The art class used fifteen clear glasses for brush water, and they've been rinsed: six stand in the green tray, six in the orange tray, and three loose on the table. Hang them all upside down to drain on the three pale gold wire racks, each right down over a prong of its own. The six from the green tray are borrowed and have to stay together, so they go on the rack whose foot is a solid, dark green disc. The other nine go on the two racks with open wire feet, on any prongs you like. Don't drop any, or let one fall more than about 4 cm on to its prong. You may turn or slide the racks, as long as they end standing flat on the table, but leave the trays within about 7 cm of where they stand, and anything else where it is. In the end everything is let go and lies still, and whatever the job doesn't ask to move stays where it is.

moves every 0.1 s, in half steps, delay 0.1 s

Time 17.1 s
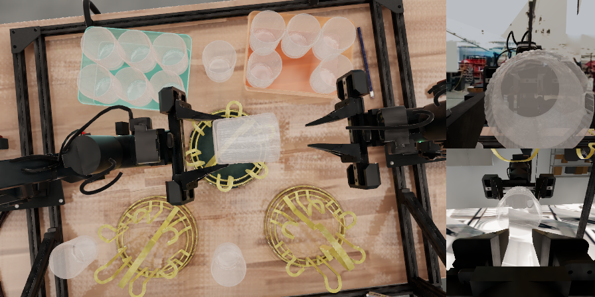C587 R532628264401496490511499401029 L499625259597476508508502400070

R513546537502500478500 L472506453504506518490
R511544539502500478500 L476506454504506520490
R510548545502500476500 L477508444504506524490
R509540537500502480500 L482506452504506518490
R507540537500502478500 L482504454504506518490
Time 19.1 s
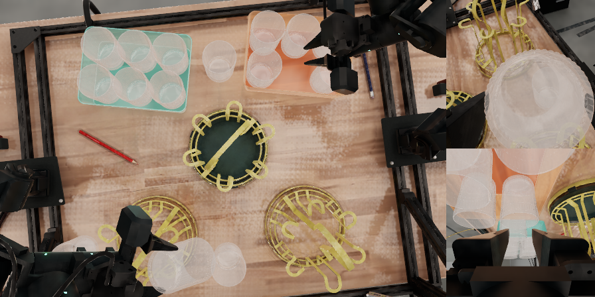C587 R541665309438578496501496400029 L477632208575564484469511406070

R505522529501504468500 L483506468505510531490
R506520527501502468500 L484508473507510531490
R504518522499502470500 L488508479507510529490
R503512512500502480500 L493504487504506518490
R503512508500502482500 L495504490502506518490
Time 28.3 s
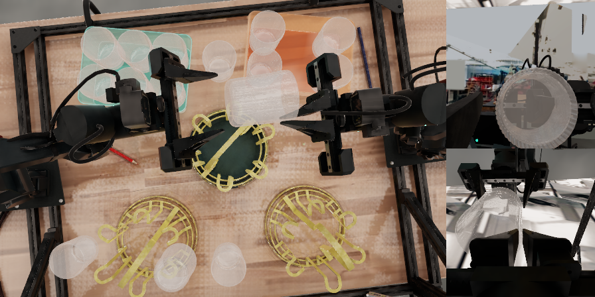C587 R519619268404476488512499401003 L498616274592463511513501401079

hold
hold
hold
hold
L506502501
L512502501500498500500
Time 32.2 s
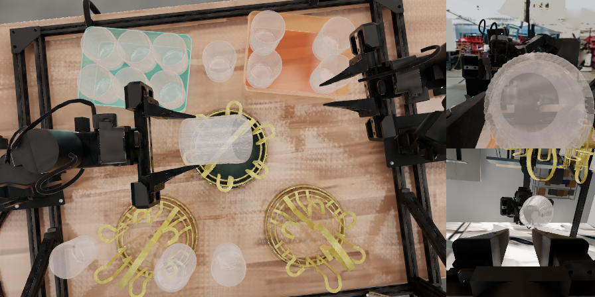C587 R539632281403511479522509403029 L488621259600493506507504400070

R524552544515492467500 L458512452501508530490
R524550544515492467500 L460512452501508530490
R522552542515492467500 L460512456501508528490
R522550542517492467500 L462512458499506528490
R521548540517492467500 L466510459499508530490
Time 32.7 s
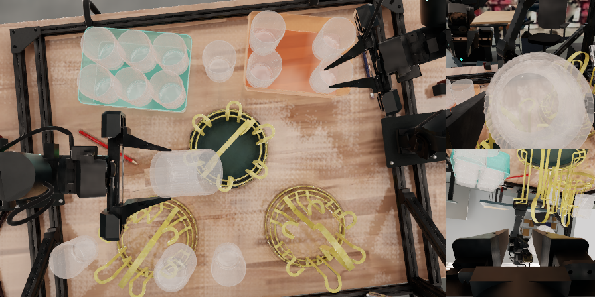C587 R546645292413541474534513407029 L478625247598520499498505400070

R519548540515494465500 L465510463501508530490
R517546536515494465500 L467512465501508530490
R517544534515492465500 L469514467501506530490
R515540533515492465500 L471512469501506530490
R513540529515492465500 L472510471501508530490
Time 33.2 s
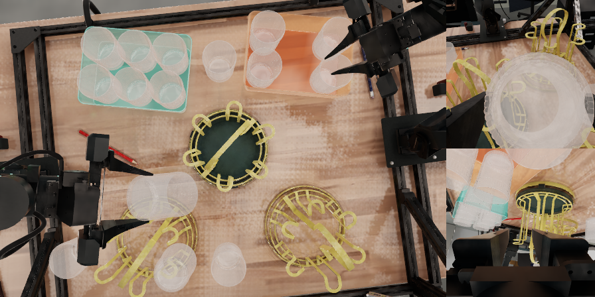C587 R551656300431568476545514412029 L469629237589546493490505401070

R514538527515492467500 L474512474499508530490
R514536523517492467500 L474512476499508530490
R512534521515492465500 L478514476499508530490
R510532519515492465500 L478512478501508530490
R509528517515492465500 L482510480501508530490
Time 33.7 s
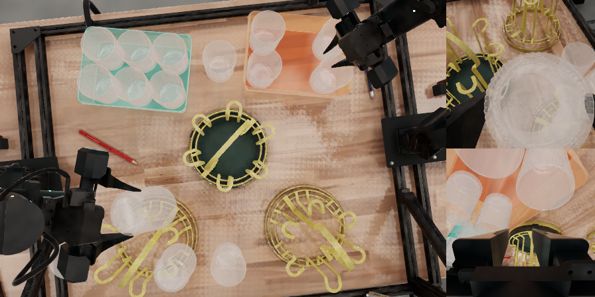C587 R554666307456588482555511417029 L463632231572568488482501402070

R509526515515492469500 L485510485501506528490
R505516509510496481500 L491506491500504518490
R505514507510496481500 L493506491499504516490
R503514506510496477500 L493506491500504518490
R503512506510496479500 L493504491501504516490
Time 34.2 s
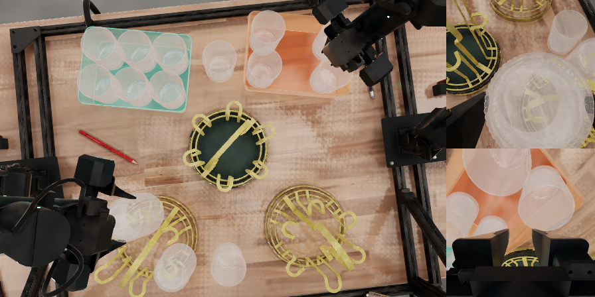C587 R556671309477597490562507422029 L460635228556581486478498402070

R504510504508496481500 L497504494501504512490
R504510502508496479500 L498506498499502510490
R504510502510496479500 L498506496499502510490
R504510502510496481500 L500504496
R504510502508496483500 L500504498
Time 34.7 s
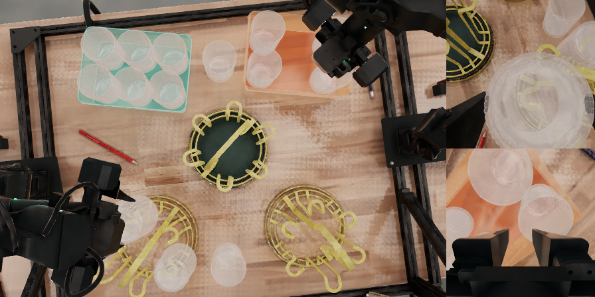C587 R557673310495600498566501425029 L459636227547587484477495403070

R502506500503498490500 L502504500
hold
hold
hold
hold
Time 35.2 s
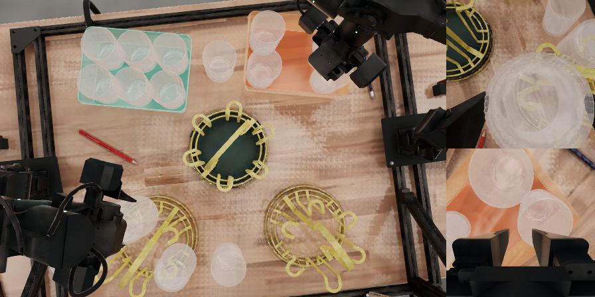C587 R557674310501600500568499426029 L459637227547587484476495403070

hold
R500510502 L500510498
R498518502 L500518496500502498490
R498526500 L500534496
R500528502 L500544496
R500526502 L500550496
R500524500 L503546494502500500490
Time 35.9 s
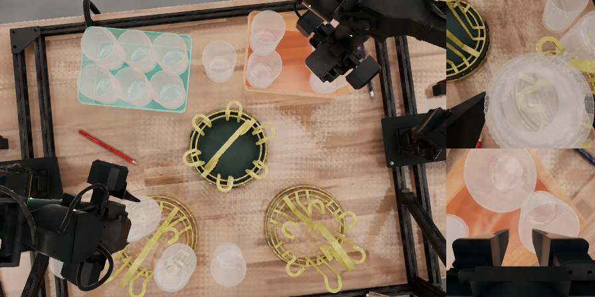C587 R557679311501600500567499426029 L459645226547587484475495403070

R500518498 L502544496504500500490
R500516498 L502540496
R500510500502500500471 L504536500502500498490
R500508500500500500471 L502534500
R502504500500500500483 L502518500
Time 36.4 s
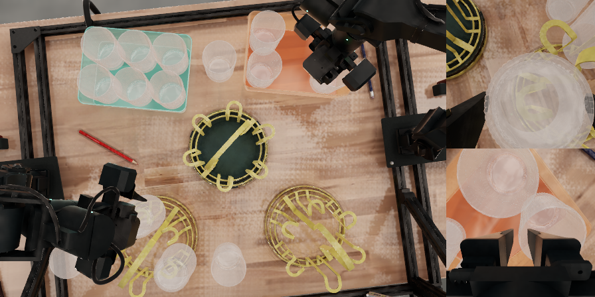C587 R557683311501600500568499426010 L459655225547587485475497403070

L502514500502500498490
L502516500
L500516500
L500512500
L502510500502498500490
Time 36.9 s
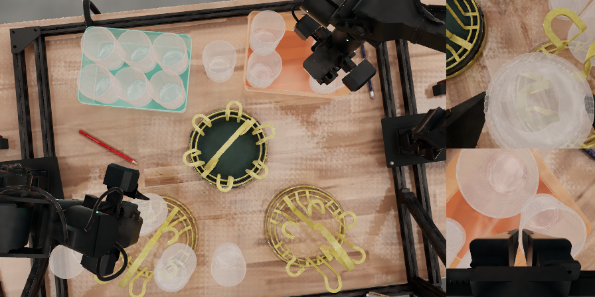C587 R557683311501600500567500426003 L459659225548587486474499403070

L502510500
L502508502
L502508502
L502510502
L500508500
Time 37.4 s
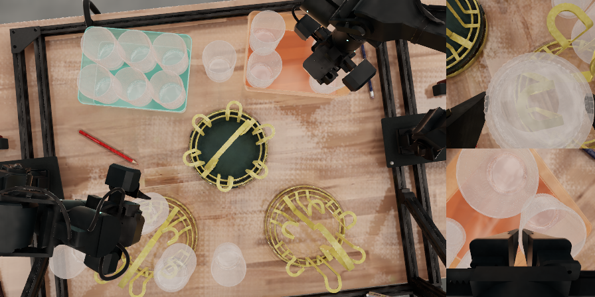C587 R557683311501600500567500426003 L460661225548587487475500403070

L500504500
L500504500
hold
hold
hold
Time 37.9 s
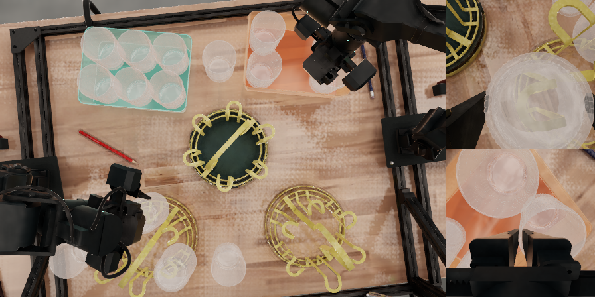C587 R557683311501600500567500426003 L459663225548587487475500403070

hold
R500488498 L500500500502500500514
R500476500 L500500500502500500511
R498450500 L500496500500500498508
R500432500 L498494502
R500450500
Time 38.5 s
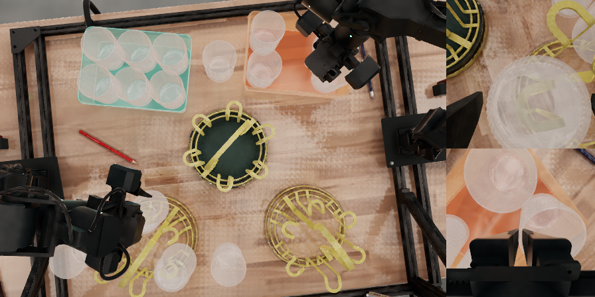C587 R557677311501600500567499426003 L460662225549587488475500403079

R500448498 L496480504
R498430496500502504497 L493462505
R489418487497502510497 L499456510501498492500
R482426478493504515497 L505462512499498486500
R480440478493504515497 L507470513499498486500
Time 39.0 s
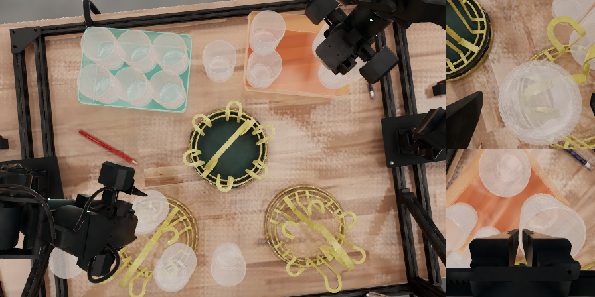C587 R556661309498600498567500425003 L459655226552585488476501403079

R477446470492504517497 L513476515499498484500
R469446463492506521497 L518480518500496482500
R466442457490506525497 L520482518498496480500
R480464474493504515497 L511490509499498488500
R478468472493504515497 L515490511499498486500
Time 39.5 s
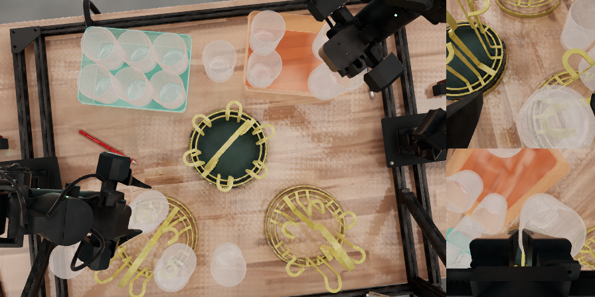C587 R549648301481598492562505422003 L463649230564576489479503402079

R469460463490506521497 L521486516500496480500
R464452457490506525497 L522484520500496480500
R464454453488506527497 L526480518498496476500
R464456451485508531497 L530478523497494472500
R475472466490506521497 L521484516498496480500
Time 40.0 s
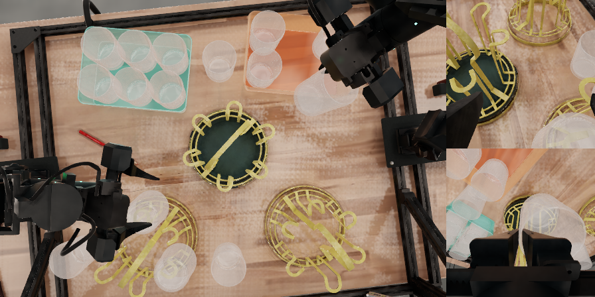C587 R541639292463592485557509418003 L469645235577563490483505402079

R477474468490506523497 L521482516500496480500
R471470461487506529497 L528478519498496474500
R466466453483508535497 L536472523497494468500
R470468455483510537497 L534470523497494468500
R472472457483510535497 L534470521497494470500
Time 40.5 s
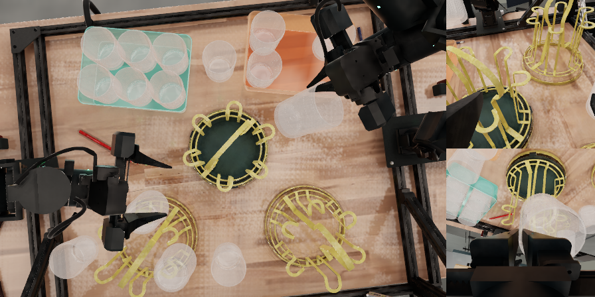C587 R533632282441578479548513413003 L476639240590542493489507401079

R474472459483510535497 L534470521497494470500
R475474462485508535497 L534470521497494468500
R475476464485508537497 L534470519499494468500
R479478466483508537497 L535468517499494468500
R481478468483510537497 L534468519497494468500
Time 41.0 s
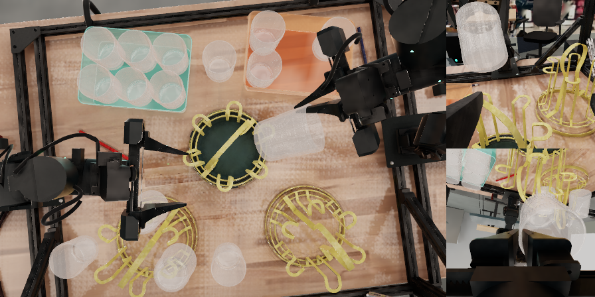C587 R526627272419554477535513407003 L485631245599515497496507400079

R484478474483510535497 L534470519497494468500
R484478476483510535497 L535468517497492470500
R488480481485508535497 L533470515497492470500
R489482483487508533497 L529470513497494472500
R493486491490506523497 L519480510498496480500
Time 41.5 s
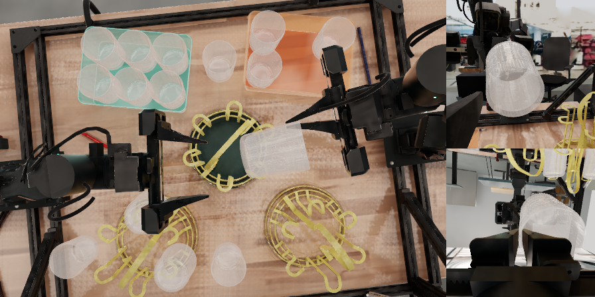C587 R522623267405525479524509403003 L494623250599488503504505400079

R497488494490506519497 L518484506497498484500
R499488494490506519497 L516484505497498484500
R497488494492504519497 L514486505497496484500
R496488496493504515497 L512490505499496486500
R500492496495502510497 L508496503499498492500
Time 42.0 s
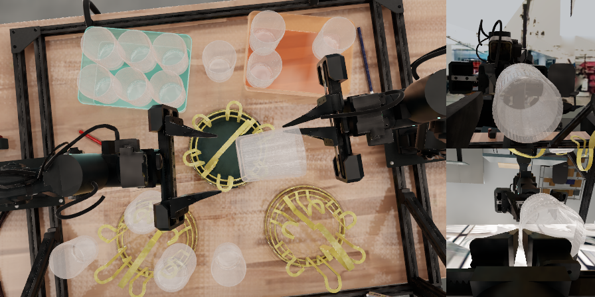C587 R520621265402508483518505402003 L498618252596472506507503400079

R500494498495502510497 L506496503499500494500
R498494500495504514497 L508494501499500494500
R498490498492504517497 L508494501499498492500
R500490498492506517497 L508494501499498490500
R500492498495504512497 L506496503499498494500
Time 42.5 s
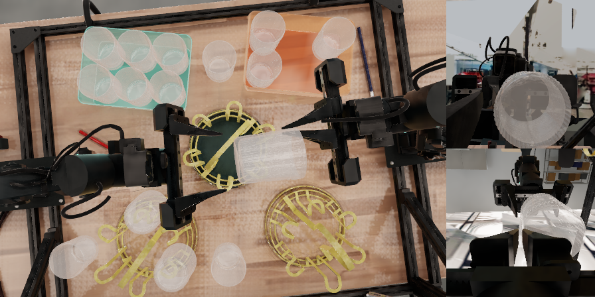C587 R520620264401497486514502401003 L499617252594466507508501400079

R500494498495502510497 L504498500
R500494500495502512497 L504500500500500498500
R500494498497502508497
R500492500
R500494500
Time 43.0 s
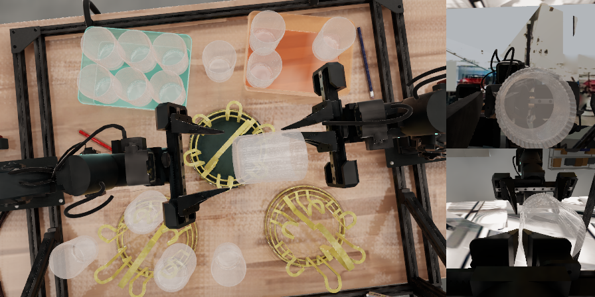C587 R520620264401489488512499401003 L500616253592462508509501400079

R500494500
R500494500
hold
hold
hold
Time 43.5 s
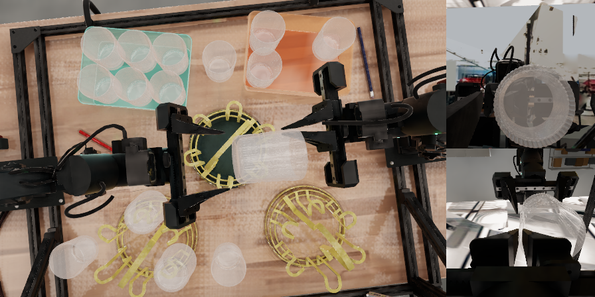C587 R520619264401489488512499401003 L500616253592463508509501400079

hold
L508502501
L514502499
L516502499
L516502501
L516502503
L516502501
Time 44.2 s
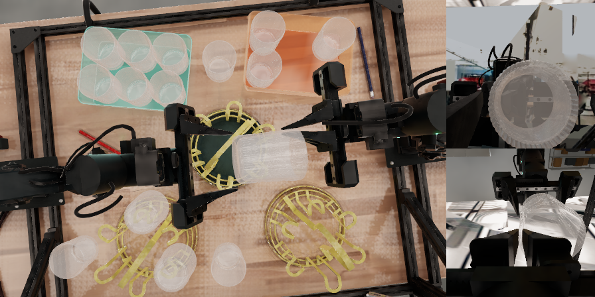C587 R520619264401489488512499401003 L503616253592463508509501400079

L514502501
L512502501
L510500501
L510502501
L510502501
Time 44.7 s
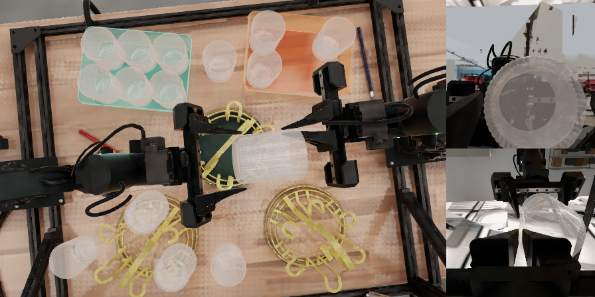C587 R520619264401489488512499401003 L507617253592463508509501400079

L510502503500498498500
L508502503
L504500500500500500478
L500498498500500500478
L500500498500500500486
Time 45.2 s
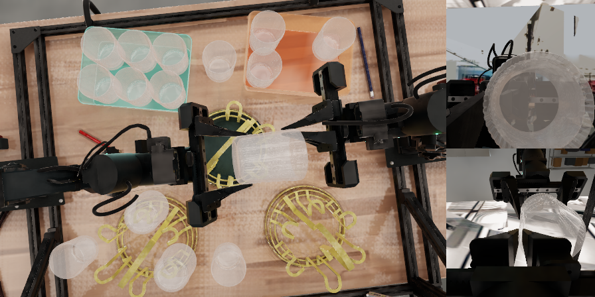C587 R520619264401489488512500401003 L508617253592462509510501400070

L500500500500500500488
L500500500500500500488
L500500500500500500488
R502500500500500500527
R502500500500500500527
R512502501500500500521 L496500500
R522504502 L492498499
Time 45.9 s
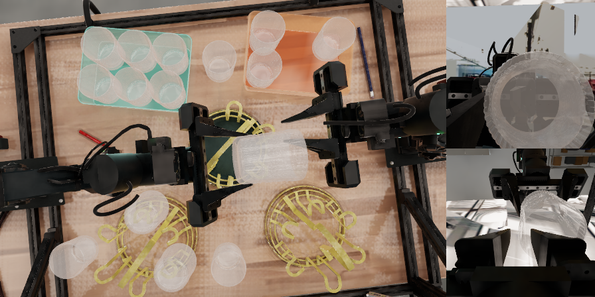C587 R520618264401488488512500401027 L509618253592463509510501400070

R538512505 L482496498500500502490
R547518508498500496500 L472496498
R550534521499502488500 L454496494501502510490
R545546532500502482500 L439498489500504518490
R528532525501502488500 L457498492501504512490
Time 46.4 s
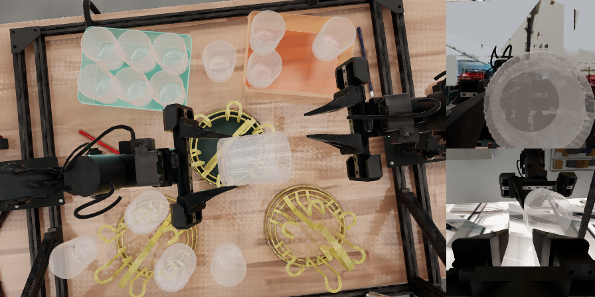C587 R530622268401492490510499401029 L501617252594468508509501400070

R520536524501502484500 L457502490503504514490
R521548536500504476500 L441502487502506520490
R521548536498502478500 L445504485502504520490
R519546534498502478500 L445506483502504522490
R521552540501504472500 L438508478502506526490
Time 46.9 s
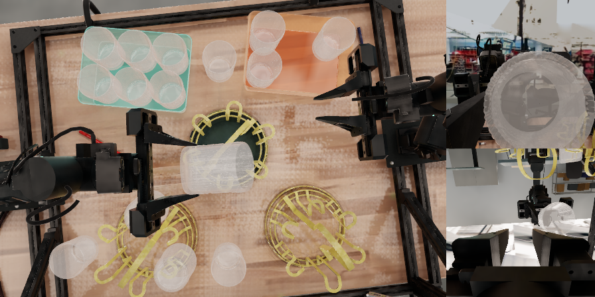C587 R536633276401508492508496400029 L488618249599483504504503400070

R517542534500502476500 L449508483502506522490
R517540534500502478500 L452510480502506522490
R518546542499504472500 L442512475502506526490
R515536531500504478500 L456508480502504518490
R515536531498502478500 L458508480502504520490
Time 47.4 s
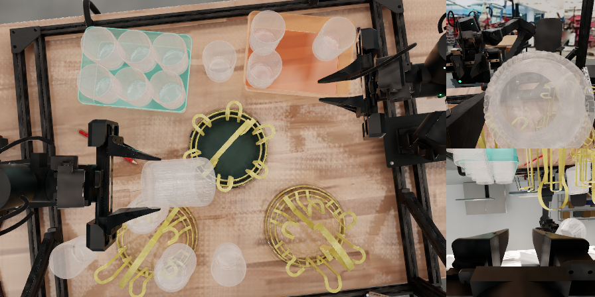C587 R541643285405529495504495400029 L474621243600505498498505400070

R520544544499504472500 L446510473502506526490
R526548550499506466500 L439514466503508534490
R526546546499506464500 L443514465503508534490
R526542546497506464500 L447514465503506532490
R526538546499506466500 L451512465501506532490
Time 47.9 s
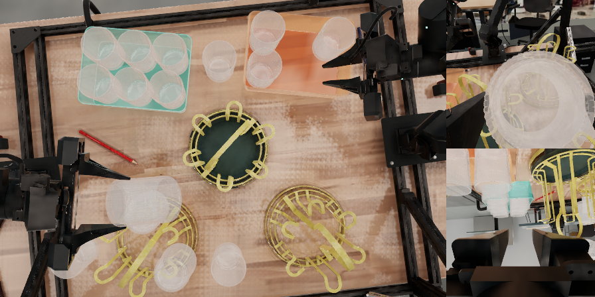C587 R547654296415553498498493400029 L461624236595530493490506401070

R526536543499506466500 L455514466501506532490
R525534540497506466500 L459514466503506532490
R525530538497506466500 L463514469503508532490
R525530536497506464500 L465514469503508534490
R523528532499506464500 L469514469501508534490
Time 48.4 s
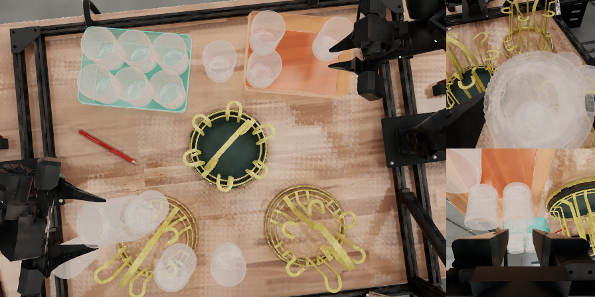C587 R553662306435576500492493401029 L450627227582556488482505402070

R521526530499506466500 L472514471503506534490
R520524526497506466500 L476516476503506532490
R518524524497506466500 L478516476503508532490
R518522520499506466500 L480516478503506532490
R517520518499506466500 L484516480501506530490
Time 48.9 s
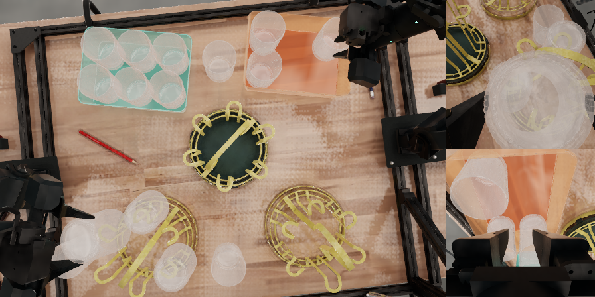C587 R559668313460592502486496401029 L444632220561578485476501403070

R509512511498504478500 L491510489500504520490
R507512507498504482500 L495508491501504514490
R507514507498504480500 L495510491501504512490
R508512505498504480500 L495510493501502510490
R506510505499502486500 L498508496
